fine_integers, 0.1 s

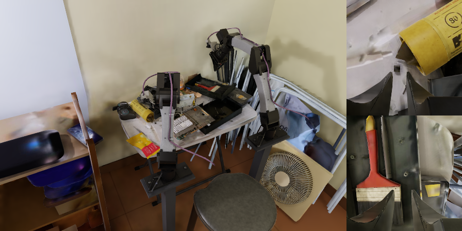R 512 -295 151, 51 15 -85, 26 -96 -1, 21. L 357 195 56, 31 58 -76, 94 -31 14, 17. Camera -639 590 930, 69 -35 -63, -45 -89 0
51216,-29456,15141,-29153,-3855,-8337,2103,35731,19516,5612,-21463,-16311,-9107,1674

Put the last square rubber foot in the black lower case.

51212,-29453,15152,-29148,-3856,-8339,2098,35699,19396,4335,-21514,-16342,-9190,1758
